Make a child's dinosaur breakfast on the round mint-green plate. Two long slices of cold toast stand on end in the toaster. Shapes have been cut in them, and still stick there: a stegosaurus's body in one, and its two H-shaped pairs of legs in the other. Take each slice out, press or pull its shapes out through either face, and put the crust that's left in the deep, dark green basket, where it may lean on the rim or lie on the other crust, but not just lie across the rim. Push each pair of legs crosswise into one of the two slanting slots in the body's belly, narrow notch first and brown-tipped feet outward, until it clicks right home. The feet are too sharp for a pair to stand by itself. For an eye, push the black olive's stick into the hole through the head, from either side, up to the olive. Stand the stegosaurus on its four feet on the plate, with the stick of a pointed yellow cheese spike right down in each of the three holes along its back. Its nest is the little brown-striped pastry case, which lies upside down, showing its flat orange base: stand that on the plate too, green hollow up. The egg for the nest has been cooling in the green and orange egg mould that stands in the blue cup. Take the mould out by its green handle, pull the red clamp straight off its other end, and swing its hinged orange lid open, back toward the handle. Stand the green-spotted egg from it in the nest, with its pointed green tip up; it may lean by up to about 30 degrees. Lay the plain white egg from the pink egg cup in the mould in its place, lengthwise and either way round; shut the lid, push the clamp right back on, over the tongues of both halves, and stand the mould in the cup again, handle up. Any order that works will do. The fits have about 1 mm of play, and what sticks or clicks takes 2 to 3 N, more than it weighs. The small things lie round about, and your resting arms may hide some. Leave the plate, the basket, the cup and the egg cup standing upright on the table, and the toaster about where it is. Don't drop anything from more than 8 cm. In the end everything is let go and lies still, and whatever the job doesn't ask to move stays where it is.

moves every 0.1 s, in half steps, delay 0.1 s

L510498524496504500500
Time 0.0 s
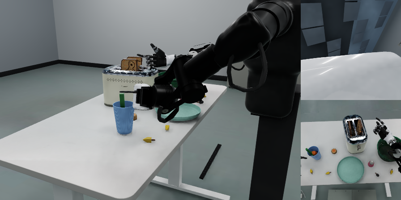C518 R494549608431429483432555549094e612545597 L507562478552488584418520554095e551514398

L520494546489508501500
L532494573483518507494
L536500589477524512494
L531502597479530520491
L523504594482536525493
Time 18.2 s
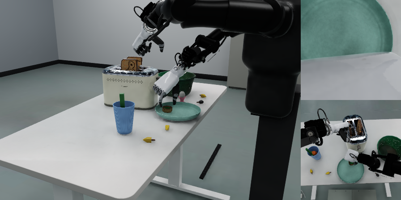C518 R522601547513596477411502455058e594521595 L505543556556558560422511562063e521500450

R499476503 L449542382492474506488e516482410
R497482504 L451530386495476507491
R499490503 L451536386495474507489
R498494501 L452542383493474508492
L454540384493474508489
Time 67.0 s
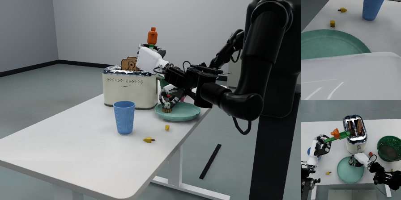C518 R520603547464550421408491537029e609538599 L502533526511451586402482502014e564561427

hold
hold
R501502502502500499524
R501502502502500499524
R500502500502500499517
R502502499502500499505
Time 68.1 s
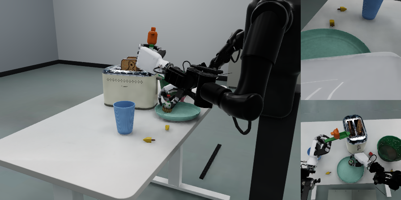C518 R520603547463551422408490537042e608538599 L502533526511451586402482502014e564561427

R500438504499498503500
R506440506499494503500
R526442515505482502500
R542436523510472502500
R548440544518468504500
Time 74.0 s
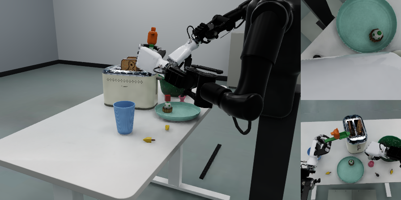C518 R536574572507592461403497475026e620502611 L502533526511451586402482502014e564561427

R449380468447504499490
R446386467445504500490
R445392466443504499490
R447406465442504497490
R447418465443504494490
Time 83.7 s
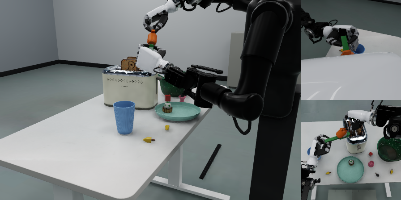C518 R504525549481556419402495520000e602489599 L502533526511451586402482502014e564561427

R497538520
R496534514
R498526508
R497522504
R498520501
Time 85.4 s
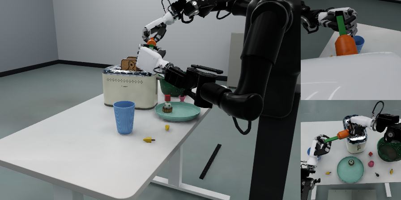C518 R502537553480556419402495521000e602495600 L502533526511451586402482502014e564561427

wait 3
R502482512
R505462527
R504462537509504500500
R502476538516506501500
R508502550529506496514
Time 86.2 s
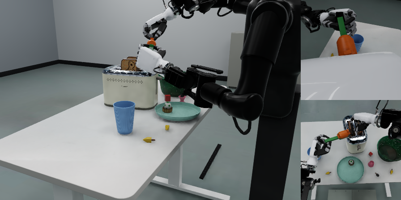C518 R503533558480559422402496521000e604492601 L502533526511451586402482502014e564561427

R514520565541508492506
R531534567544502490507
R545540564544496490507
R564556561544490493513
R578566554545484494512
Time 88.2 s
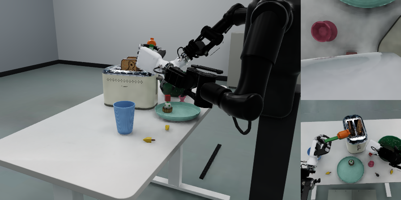C518 R524597589502600496404501472045e604508604 L502533526511451586402482502014e564561427

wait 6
R498516501
R498528501
R501528502
R502524504
R500520504
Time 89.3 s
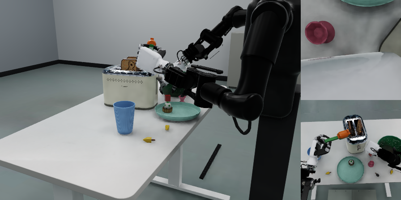C518 R524601588502600495404500472045e603510603 L502533526511451586402482502014e564561427

R501520502500498500500
R501516502
R503512501
R501510502
R501514502
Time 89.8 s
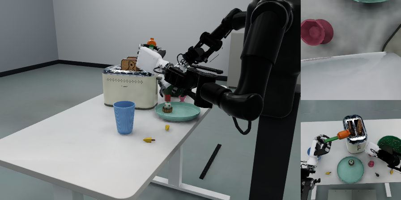C518 R524605589502600494404500471045e602513603 L502533526511451586402482502014e564561427

R501514502
R501510502502500499460
R499504503502500499460
R501502502502500499476
R502500504500500500479
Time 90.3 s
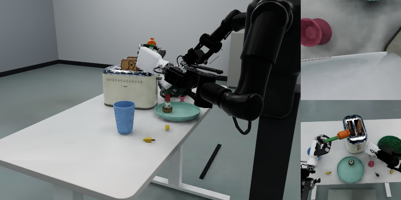C518 R524607589502600495404500471025e602514602 L502533526511451586402482502014e564561427

R501500502500500500479
R502500504500500500479
hold
hold
hold
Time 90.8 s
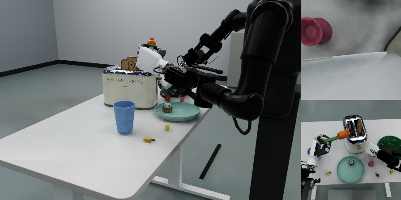C518 R524607589502600495404500471025e602514602 L502533526511451586402482502014e564561427

hold
R500474500 L499502503501502497490
R500450500 L497502504504506495490
R497434499 L496504505508510494490
R499436498496502502490 L495504503511510494490
R505454493480506501490 L493504504513514491490
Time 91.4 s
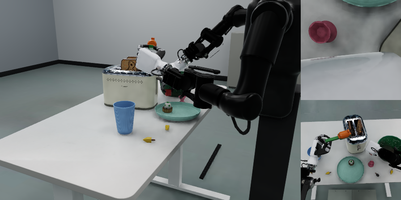C518 R525598589502600494404501471025e604509604 L502534526513447584401485506014e563561428

R512472489469510501490 L492504506517516489490
R516476487458518497490 L490504507517518489490
R517474484447522494490 L490506507518520488490
R510462490443524499490 L490504507518518491490
R509456495445524502490 L490504507517516489490
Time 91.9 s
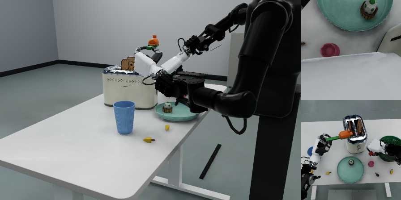C518 R528590584501591458401495485025e612507609 L500536528520433572402493521014e561562432

R502442499445524511490 L492502506515514490490
R497430499445522516490 L494502506512512493490
R490416494448520516490 L496502505511510494490
R481406485448518516490 L496502505508508494490
R472394472448514514490 L497502504506506494490
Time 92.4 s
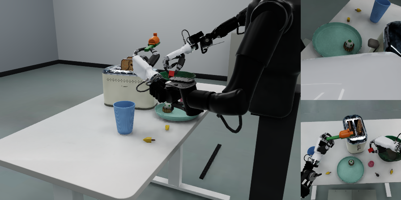C518 R527574581484562423402484508025e623509613 L498537529522425562405497531014e558562436

R467388463450512508490 L497500504505504497490
R461384453454512499490
R458384447458512493490
R461394448464510492490
R466408453470510491490
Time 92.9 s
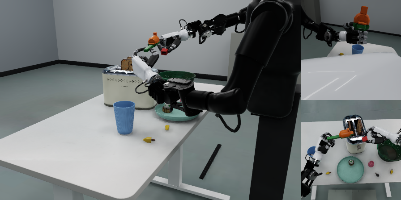C518 R517543571469520407405491530025e623507613 L498537529522422559406499533014e558562438

R473434467480508492490
R481452474486504496490
R491476487494502497490
R496490493
R498498496
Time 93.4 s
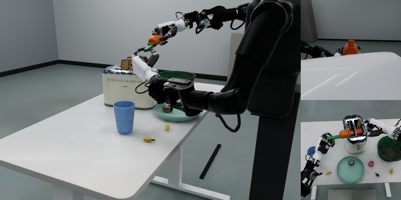C518 R512530565465509407407501536025e620505612 L498537529522422559406499534014e558562438

R499498498
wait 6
R499500494
R496500488499502503490
R495498487
R497502486
R495504487
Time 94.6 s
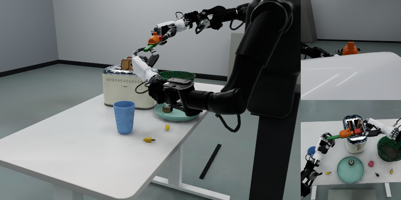C518 R511530563464508407407500536025e619505611 L498537529522422558406499534014e558562438

R495504487
R495504487
R495502487
R497502486
R496502484
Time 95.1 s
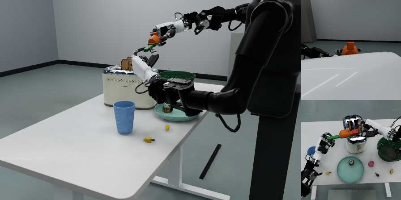C518 R510531560464508407407500537025e617505611 L498537529522422558406499534014e558562438

R496502484
R496502484
R498500492
R499500494
R500500496
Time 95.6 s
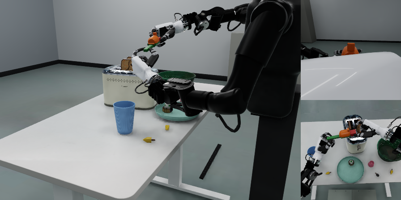C518 R509531558463508407407500537025e616506610 L497537529522422558406499533014e558562438

R502500495
R502500495
R502500495
R500500500
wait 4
R500500500500502500526
R500500500500502500526
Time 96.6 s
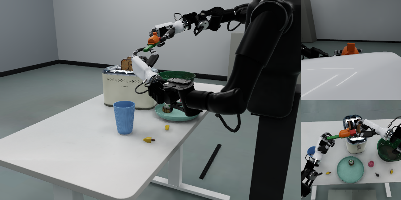C518 R509531558463508407407500537025e616506610 L497537529522422558406499533014e558562438

R502500499500500500517
R499500503500500500505 L495498496
L495498496
hold
hold
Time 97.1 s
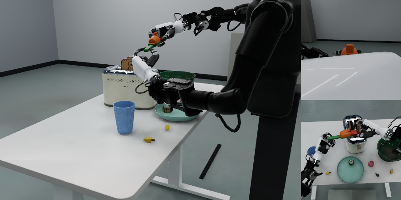C518 R509531558464508407407500537040e616505610 L498537530522422558406499534014e557561437

R506494515 L493502488489502506490
R511486530 L486504478480502509490
R513482536 L478508462464502517490
R509484534 L473510453453504523490
R505492518 L467508443448504525490
R501496506 L466508441446504526490
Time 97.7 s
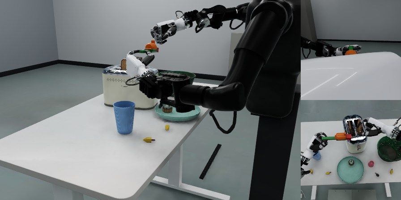C518 R511528564464508407407500537040e619504611 L493538522532443576407497537014e552554426

L465508442444504527490
L463508443443504528490
L462504441444504527490
L461504439444504527490
L461504439444502527490
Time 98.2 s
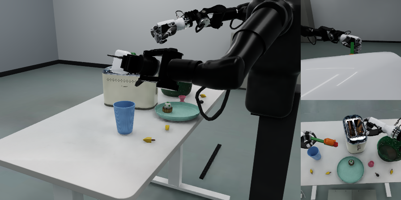C518 R511528564463508407407500537040e620504612 L487541510543488589410496543014e545537412

L459502440446502526490
L460502442447504528490
L458500443449504527490
L465496451456502523490
L469494458461500521490
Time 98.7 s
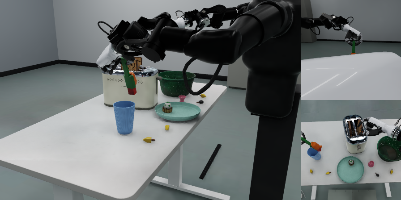C518 R511528564463508407407500537040e620504612 L478544495543545578413498549014e540520409

L478496471472500515490
L483494482482502509490
L492498489491500505490
L495496496
L496498497
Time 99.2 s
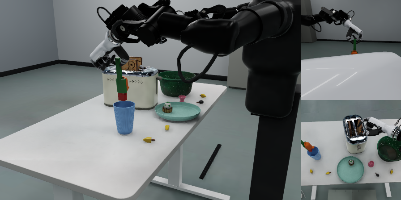C518 R511528564463508407407500537040e620504612 L474544490539563568413499550014e538515409

hold
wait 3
L501514497
L502528499503500496490
L504546500
L502556499
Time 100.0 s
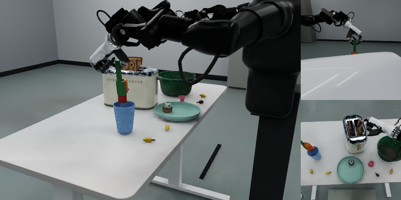C518 R511528564463508407407500537040e620504612 L474547490539562568413499550015e538516409

L503564501
L503566501
L503564501
L503558501
L503536501
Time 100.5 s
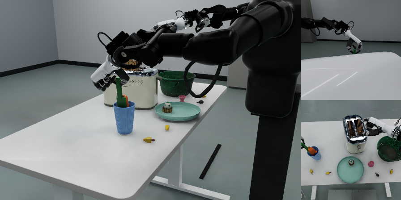C518 R511528564463508407407500537040e620504612 L474561489539562568413500550015e539521410

L501530502
L498532501
L503530501
L501522502
L501520502
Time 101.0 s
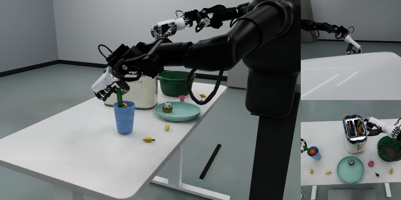C518 R511528564463508407407500537041e620504612 L474570489539562568413500550015e539525411

L501520502
L501514502
L500510500
L500510500
L500512500
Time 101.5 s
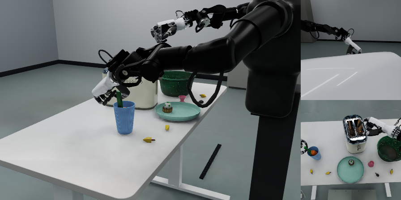C518 R511528564463508407407500537041e620504612 L474574489539561569413500550015e539527412

L501508502
L501508502
L502510499
L502508499
L500504500
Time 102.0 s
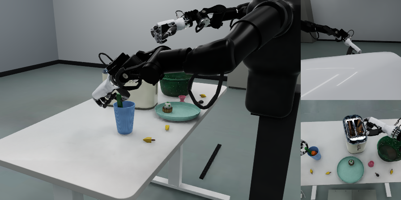C518 R511528564463508407407500537041e620504612 L474575489539561569413500550015e539527412

hold
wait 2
L501502502500500500525
L500502500500500500525
L500500500500500500517
L500500500500500500505
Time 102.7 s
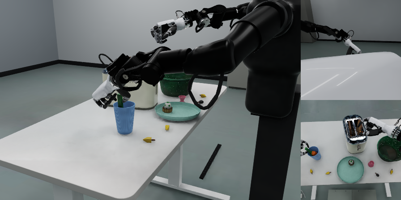C518 R511528564463508407407500537041e620504612 L474576490539561569413500550029e539528412

hold
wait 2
R498502501510496506500 L500492500
R495504503521494509500 L500484500
R488510502536490513500 L500474500
R482514500546486514500 L500468500
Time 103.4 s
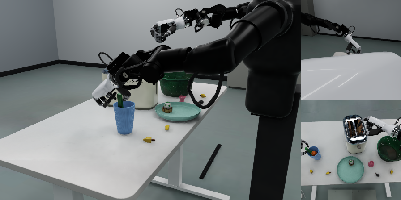C518 R511529565466517408406491533041e619503611 L474574490539561569413500550030e539527412

R478516501553486515500 L500464500
R474520502555486514500 L499460498
R473518505556486516496 L499462498
R474520507558486515500 L496464497
R476518510556484516500 L494466497498498501500
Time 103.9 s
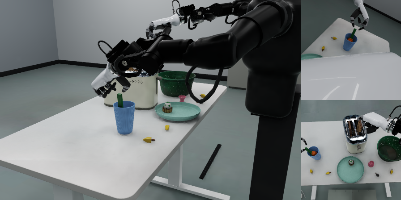C518 R506534566472552420406469513041e613499608 L474567489539561569413500549030e539524410

R475516513557482517500 L491466496496496502500
R477518517556482520500 L488462495494496501500
R480518517554482521500 L486458494494494501500
R482520521554482521493 L484454495494494501500
R483518520552482522493 L486458494494494501500
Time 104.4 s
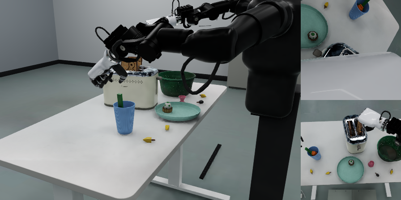C518 R500540572469584455414455475040e607495604 L471557488536564568411503546030e538520410

R485518519552482525495 L484460495495494503500
R486518521552482525500 L486464496494496501500
R489520517552482525500 L491470496
R488518516553482526500 L489474497498496501500
R489520513550482526500 L491480496
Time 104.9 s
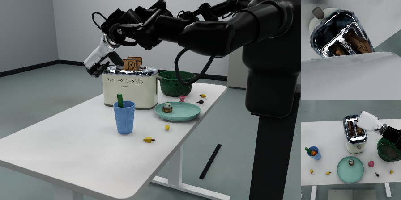C518 R496544578453588492432458440034e605494602 L468550487534567566409504542031e536516411

R490520510550482526500 L495484498498498501500e497480499
R490522510552484525500 L497490499e499482498
R489524508552486525500 L494488497
R488524507546488519500e447466442 L497496499
R486518499543488513500
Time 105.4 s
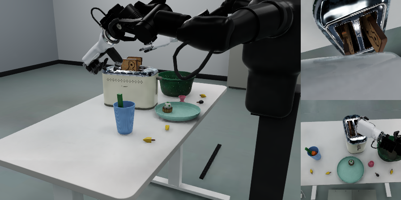C518 R493548582434572520448475418034e601495600 L467547486533568566409505540031e536514412

R486510494532490510500
R490512494523492506500
R495506496513496502500
R498502496
hold
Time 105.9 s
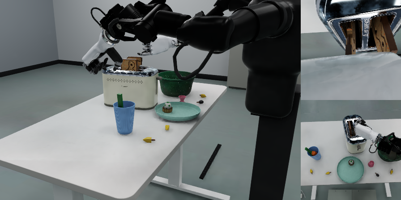C518 R490551583427561532455493411034e592490588 L467547486532568566409505540031e536514412

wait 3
R490514503
R483522507
R485526506
R488520502
R488518504
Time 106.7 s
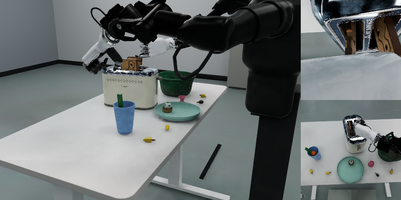C518 R487554584427560532456494411034e590495588 L467547486532568566409505540031e536514412

R490516503
R492514502
R496508500e492508489
R494510501e490508490
R492510502
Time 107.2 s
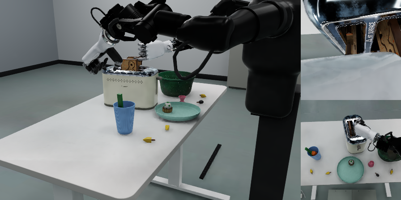C518 R485557585427560532455494411034e588498587 L467547486532568566409505540031e536514412

R493512504
R496508502500500500468
R500504500500500500468
R502502499500500500494
R502502499500500500494
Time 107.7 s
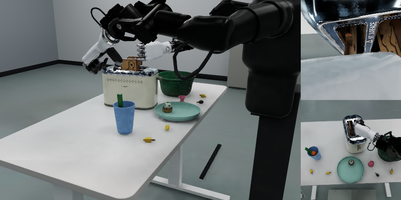C518 R484558586427560532456494411010e587501586 L467547486532568566409505540031e536514412

R500502500499500498494
hold
hold
hold
hold
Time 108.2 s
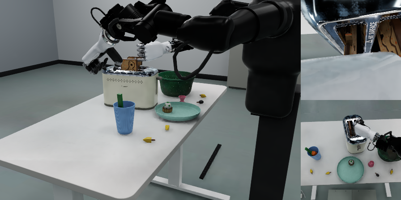C518 R484558586427560532456494411010e587499586 L467547486532568566409505540031e536514412

R505476497502500504494 L505488518495502512500
R510450497502500508494 L510478536492506523500
R509414500502502512494 L516472552489510531500
R510396502505502513494 L517470557487512534500
R511386499504502516493 L516472564482518539500
R512386498505502518493 L513472568475522543500
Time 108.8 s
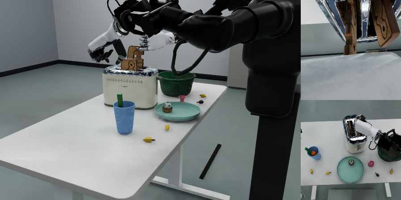C518 R486546584424556533456493411010e590490586 L469543494520579558411490545031e535513412

R510400497503502514493 L515468576473526544500
R506412499502502512493 L516462582472528546500
R498426508493506504493 L523456590476526544500
R490434515483508498493 L529452598479526541500
R483426516477508494493 L539450608480526543500
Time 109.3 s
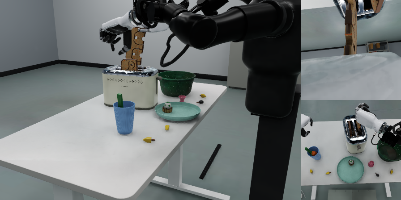C518 R488523585421551535453488412010e597477586 L472536513491595531433471568031e528512424

R479418516473510492493 L547446613480526547500
R482418505476502490493 L551454609481530549500
R488426495480494488493 L548462599481530549500
R488444495477496483493e503510514 L542472584480530547500
R484456495477500478493e490522512 L541476578478530548500
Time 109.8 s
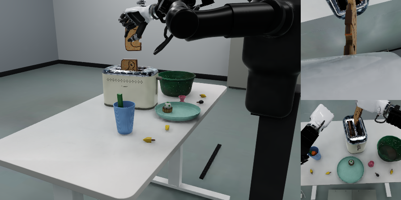C518 R485509586429566526449477417010e600473585 L480527535460590518461465585031e522509440

R484474504481504481493 L535480570478528548500
R483482502486506487493 L534480568480530547500e500446543
R491492500493504495493 L528482562480530547500e504438541
R495494498 L523470560482528551500
L524478558479528550500
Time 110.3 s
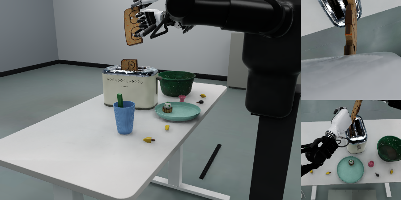C518 R482503585440578516444473422010e597477586 L489525552426565516501478598031e522497452

L526488554477528546500
Re501508511 L524482553479528545500
Re502510512 L523474556481530549500
R500498504 L522478550482530543500
R500498504 L522484542482530539500
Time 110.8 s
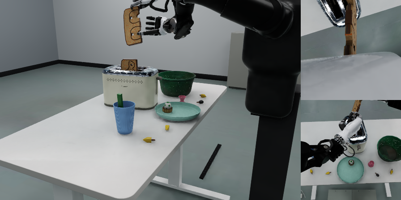C518 R482503585440578516444473422010e597478587 L492527563410536525529507596031e528482465

L518494534483528536500e555448566
L520494533484528533500
L519496528487522523500
L513498520491516516500
L508498511496508509500
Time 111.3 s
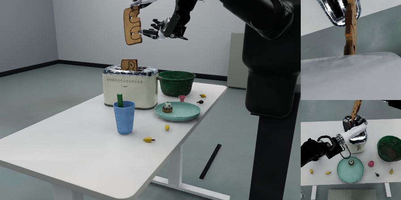C518 R482502585440578516444473422010e597478587 L494527568410517540543530585031e538472478

L509498509
L505500504
hold
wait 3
L489496506
L481494510497498499500
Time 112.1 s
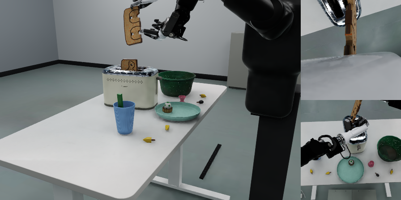C518 R482502585440578516444473422010e597478587 L495527569410515542544532584031e540471480

L482494509
L487496509
L487498509498498501500
L488500507e507502514
L492498506
